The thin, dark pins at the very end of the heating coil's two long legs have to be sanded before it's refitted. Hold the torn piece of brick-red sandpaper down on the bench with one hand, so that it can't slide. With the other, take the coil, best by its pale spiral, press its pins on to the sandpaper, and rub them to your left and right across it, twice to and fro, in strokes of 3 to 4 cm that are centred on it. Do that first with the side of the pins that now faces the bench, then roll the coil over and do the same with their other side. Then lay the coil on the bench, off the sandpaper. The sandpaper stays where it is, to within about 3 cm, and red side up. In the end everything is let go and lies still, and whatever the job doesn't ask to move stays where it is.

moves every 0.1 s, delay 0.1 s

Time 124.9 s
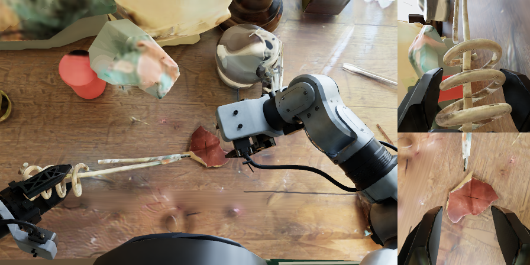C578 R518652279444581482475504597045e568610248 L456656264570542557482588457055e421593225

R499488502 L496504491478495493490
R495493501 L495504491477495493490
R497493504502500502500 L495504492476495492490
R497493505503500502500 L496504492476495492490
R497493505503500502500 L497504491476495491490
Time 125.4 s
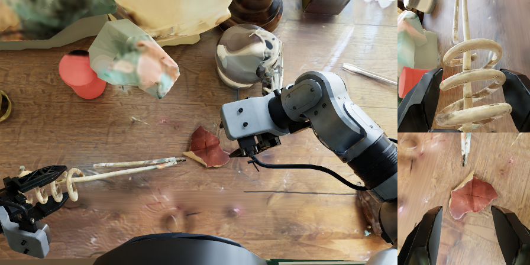C578 R519651278443580481475505597045e570607248 L454658261570553547492571430055e421593225

R498494504 L496505490477494491490
R498495503e501492502 L496505488477494490490
R499497502e501492502 L495506488477493491490
L496505488478494491490
R500503498 L497503491485495493490
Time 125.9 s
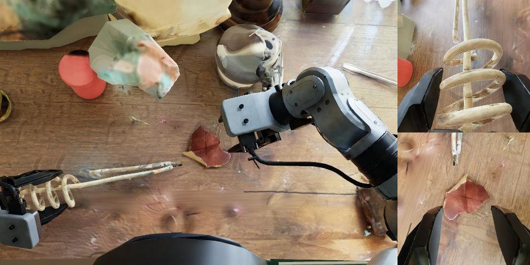C578 R518649279442580483474502597045e570605249 L452661258573559534506545411055e421596225

L497503491486496493490
L498505491485497493490
L498505491485497493490
L498505493486497494490e500510496
L498505494487497494490e500509496
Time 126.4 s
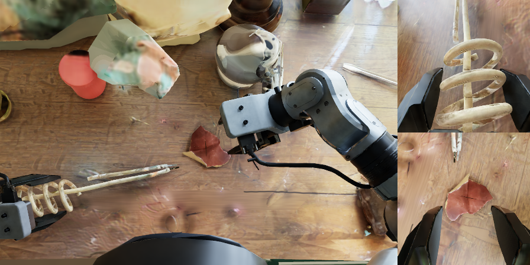C578 R518649279442580483475503597045e570605249 L451663255577559526514524404055e421600226

L499504499488498494490
Re500494502 L498502503492498496490
Re500493502 L498504499493499497490
L498505496493499498490
L499505496494500498490
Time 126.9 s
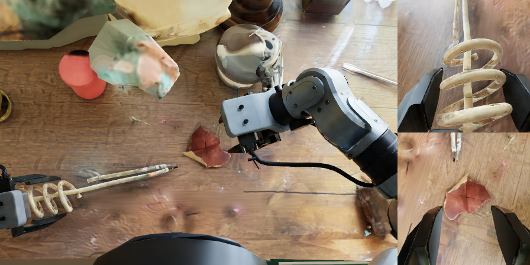C578 R518649279442580483474502597045e570603249 L451665255580557520517511402055e421603225

L499505497494500498490
L499506497495500498490
L499506497495500499490
L498505496495500499490
L499505496495500499490
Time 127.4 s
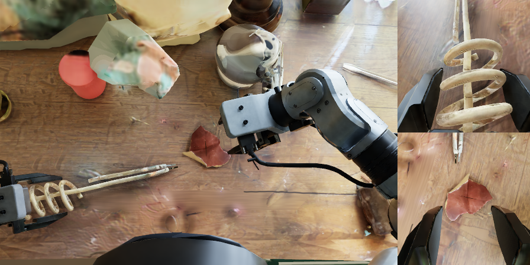C578 R518649279442580483474502597045e570603249 L451666255581556517518505402055e422606226

L499505496496500499490
L499505496496500499490
L499506496496501499490
L499505497496501499490
L499504497
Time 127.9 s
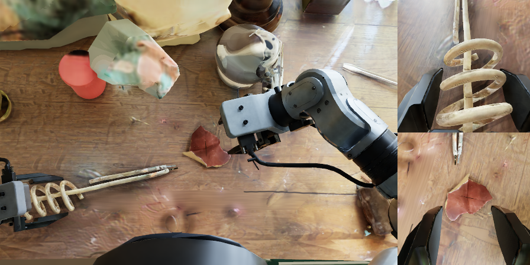C578 R518649279442580483474502597045e570603249 L451668255583555514517500401055e422608226

L499504496
L499503496
L499503496
L499503496
L499503497
L499503497
L499503497
L499503497
L499503497
L499503497
L500503497
L500503497
L500503497
L500503497
R500500500500499500537 L500502497499500500527
R500500500500500500537 L499502497499500500527
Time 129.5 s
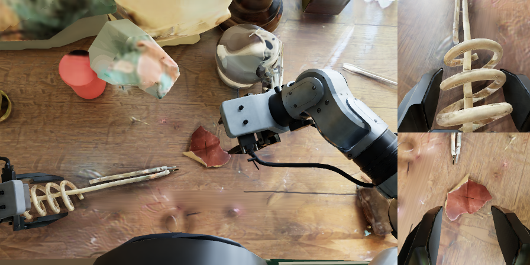C578 R518649279442580483474502597057e570603249 L451668255582555514518498402062e422608226

R500500500500500500525 L500500497500501500519
R500500499500500500506 L500499498
hold
hold
hold
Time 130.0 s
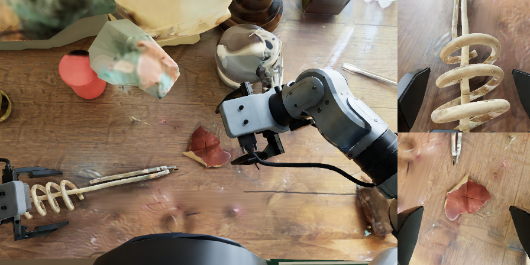C578 R518649279442580483474502597081e570603249 L451669255582555514517498402080e422608226

hold
hold
L496496499
L492492499
L489489499
L490487501
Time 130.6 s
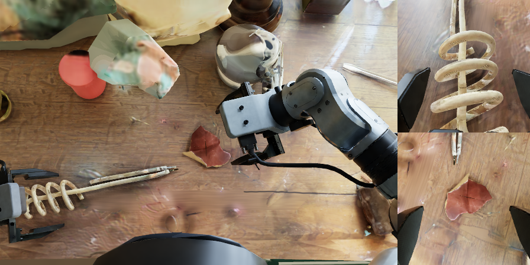C578 R518649279442580483474502597081e570603249 L449667253582556513517498401080e422607226

L491485501
L491484502
L493486501
L494486502
L495486502
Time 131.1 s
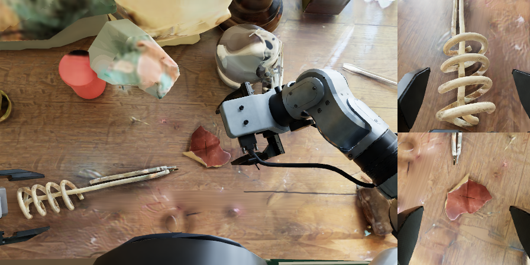C578 R518649279442580483474502597081e570603249 L445661253582556513517497401080e421603225

L495486503
L496487502
L496489502
L496490502
L498492503
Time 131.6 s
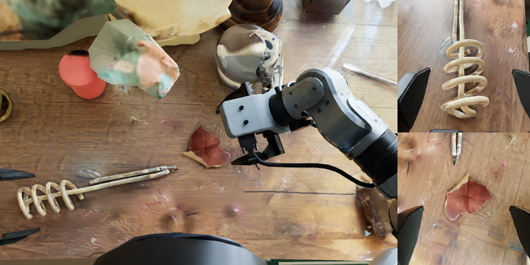C578 R518649279442580483474502597081e570603249 L443656252582555513517497401080e421599225

L498492503
L499492502
L498492502
L499493502
Re499495502 L499493502
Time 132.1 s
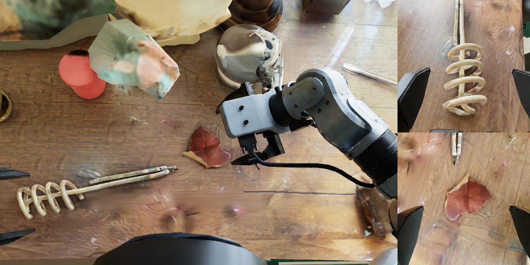C578 R518649279442580483474502597081e570603249 L442654252582555513517498402080e421597224

Re499495502 L499494502
L499494502
L499494503
L498494502
L498494502
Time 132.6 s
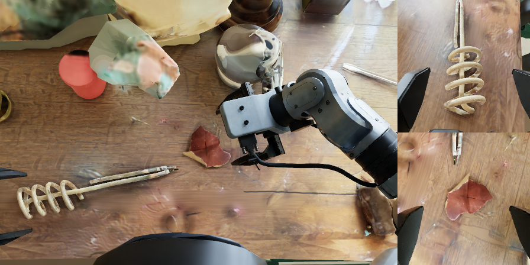C578 R518649279442580483474502597081e570602249 L442652252582555513517498401080e421595224

L498494502
L499494503
L499494502
L499494502
L499494502
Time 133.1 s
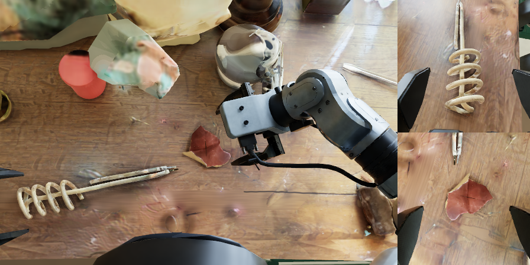C578 R518649279442580483474502597081e570602249 L442650252582555513517498402080e421594224

L499496502
L499498502
L499499503
L499499503
L499499503
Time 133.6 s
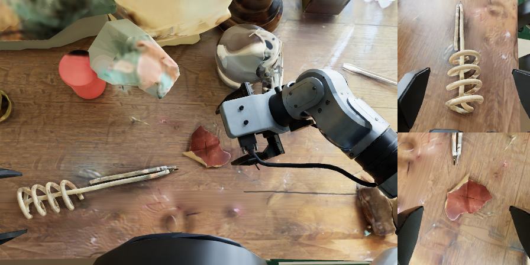C578 R518649279442580483474502597081e570602249 L441649252583555513517498401080e421593224

L500500502
hold
hold
hold
hold
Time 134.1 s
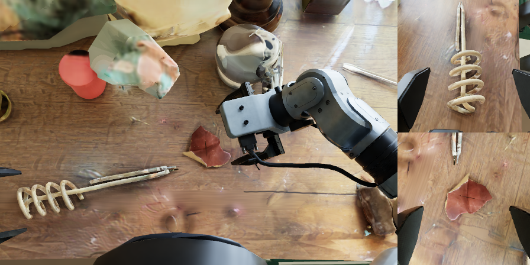C578 R518649279442580483474502597081e570602249 L441649253582555514517498402080e421593224

hold
hold
hold
hold
hold
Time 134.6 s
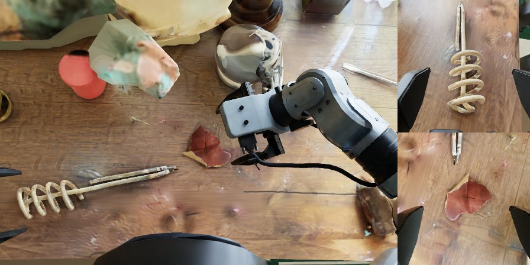C578 R518649279442580483474502597081e570602249 L441649253582555513517498402080e421593224

hold
hold
hold
hold
